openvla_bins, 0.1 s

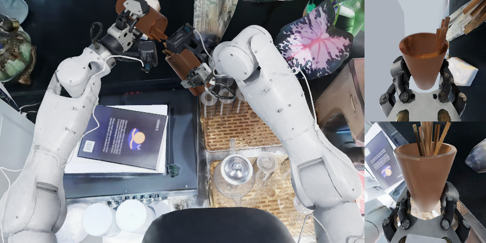R 29 -127 898, -43 6 90, 63 -69 35, 75. L -98 -281 857, 64 -73 25, 7 38 92, 72. Camera 1067, -7 -37 -93

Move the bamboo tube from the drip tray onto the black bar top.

128 126 128 128 130 127 73 128 128 128 128 128 128 66
